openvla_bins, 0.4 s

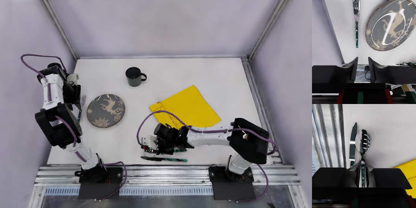R 29 237 950, -50 46 74, -7 -87 49, 14. L -400 15 947, 2 37 93, 100 -9 2, 36. Camera 956, -2 -51 -86

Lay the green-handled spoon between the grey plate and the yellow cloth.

119 101 113 135 123 155 0 128 128 128 128 128 128 105
